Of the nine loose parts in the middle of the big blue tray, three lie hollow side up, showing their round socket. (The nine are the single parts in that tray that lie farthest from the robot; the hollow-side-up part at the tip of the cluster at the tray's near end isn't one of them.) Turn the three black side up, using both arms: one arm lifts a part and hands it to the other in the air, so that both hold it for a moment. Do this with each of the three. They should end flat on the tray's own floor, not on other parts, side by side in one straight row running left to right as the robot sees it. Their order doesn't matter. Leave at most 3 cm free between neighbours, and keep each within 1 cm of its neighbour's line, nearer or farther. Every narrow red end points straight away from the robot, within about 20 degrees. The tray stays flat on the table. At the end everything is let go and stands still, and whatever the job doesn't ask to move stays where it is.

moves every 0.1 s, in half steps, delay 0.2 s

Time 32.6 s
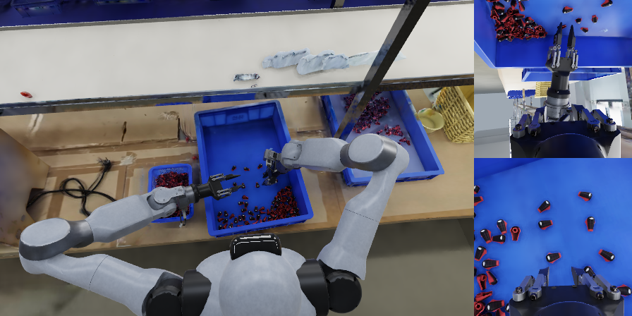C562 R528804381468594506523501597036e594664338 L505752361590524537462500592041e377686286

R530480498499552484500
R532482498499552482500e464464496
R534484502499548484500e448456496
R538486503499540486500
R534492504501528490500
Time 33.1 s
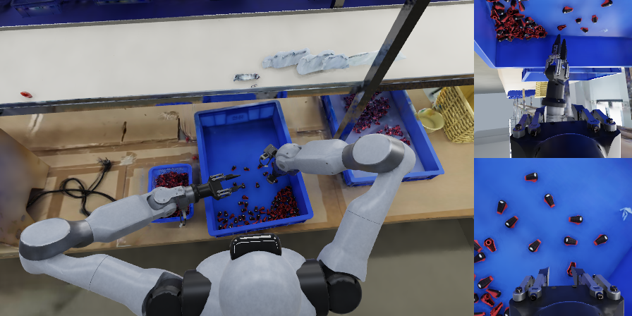C562 R536799381489598516569496573036e593658335 L505752361590524537462500592041e377686286

R522494501501514492500e468476496
R510496499500506496500e472480496
R504496500
hold
hold
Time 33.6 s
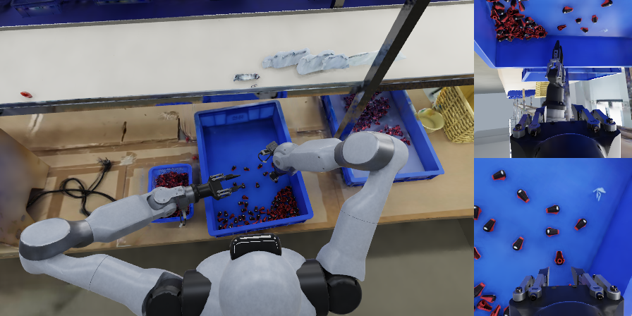C562 R542798382499598517580491559036e586653335 L505752361590524537462500592041e377686286

hold
R500524504
R499548508
R503556508
R503550508
R501538508
R500530506
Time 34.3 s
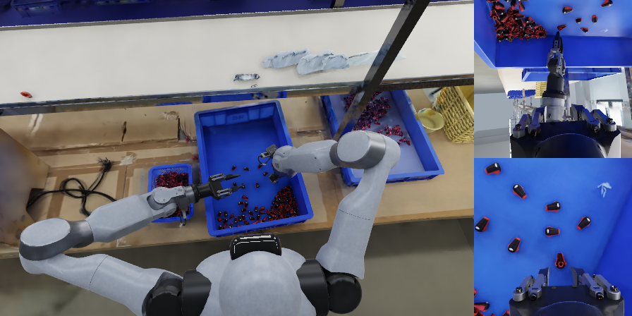C562 R542805383499599517580491559036e585657338 L505752361590524537462500592041e377686286

R500518506
R500512502
R500506502500498500494
R500502502500498500494
R500500502500498500488e490496501
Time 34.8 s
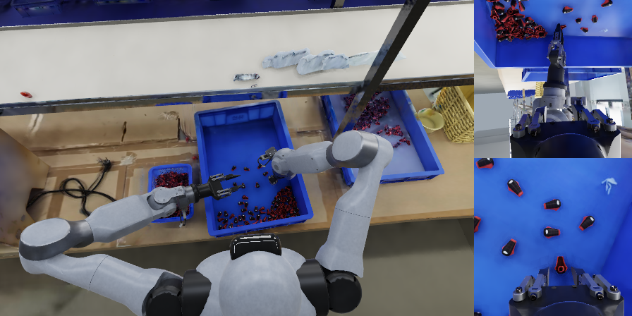C562 R542812384499599517581491559036e583662341 L505752361590524537462500592041e377686286

R500500502500500500488e490496501
R502500502500500500488
R502500502500500500488
R500500502500500500488
R498500500500500500490
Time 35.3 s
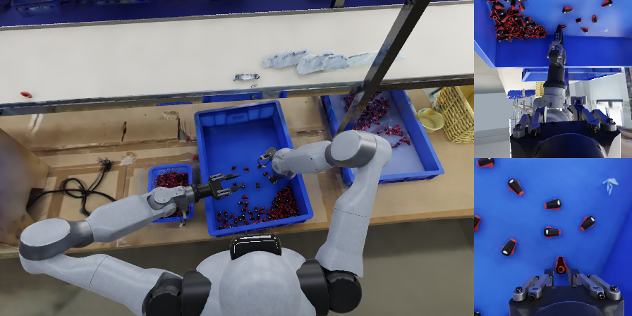C562 R542812384499599517580491559020e582662341 L505752361590524537462500592041e377686286

R498500498500500500491
R500500498500500500494
R500500500500500500494
R498500500500500500504
hold
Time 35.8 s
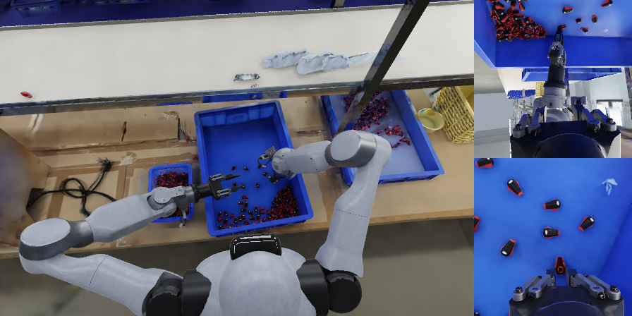C562 R543812384499599517580491559016e583662341 L505752361590524537462500592041e377686286

hold
R498486498
R498472496
R489444489497502510500
R481424483493506522500 L500500502502502498500
R473420482487512539500 L500500500502502496500
R469426480483516549500 L498502502502500496500
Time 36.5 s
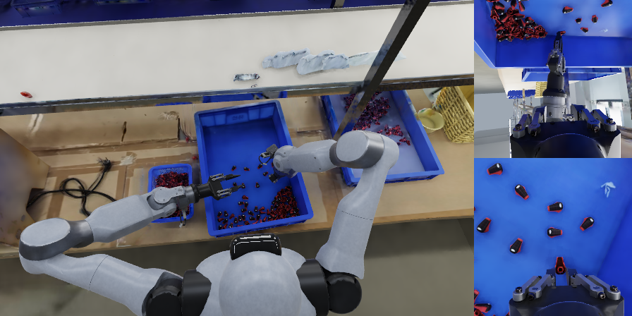C562 R541804382494599515581496558016e586658337 L505752361590524537462499593041e377686286

R475434480480520551500e577496453 L500500500502502494500
R473440484480520553500e563504460 L500500502503502492500
R479446487482518553500 L500500502503502492500
R481450485480518553500 L500500500503502492500e496524500
R477454482478518553500e556538478 L500500502503502492500e496528498
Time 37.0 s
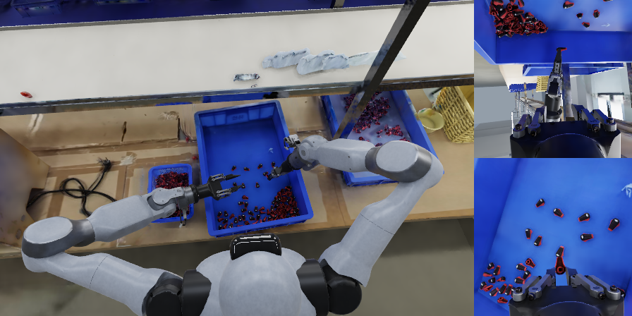C562 R531785376451587503579543543016e607656325 L505752361591519536463500593041e377688287

R475456484480520551500e543538485 L498500502503500492500
R477458482480520551500 L498500502505500492500
R475458478478518553500 L498500502505502492500
R471458480478518553500 L500502502503502492500
R469454482480518553500e524552500 L500500502503502492500e496530496
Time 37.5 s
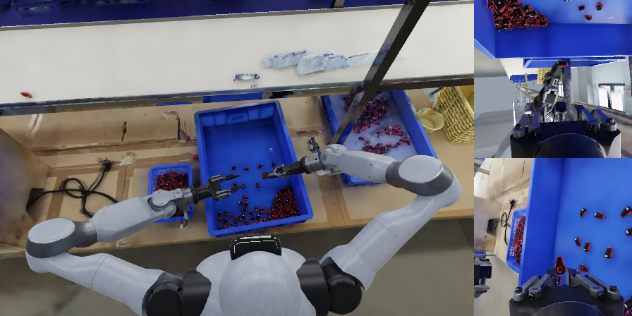C562 R525773372418557501556580522016e621666319 L506752361593513536464500593041e376691287

R468452476480518553500e518552501 L500500500503502492500e495534492
R464452469478516553500 L496500502502500494500
R462452467481514547500 L498500500502500496500
R462454469483512539500 L498498502502500496500
R472464476488508527500 Le497522492
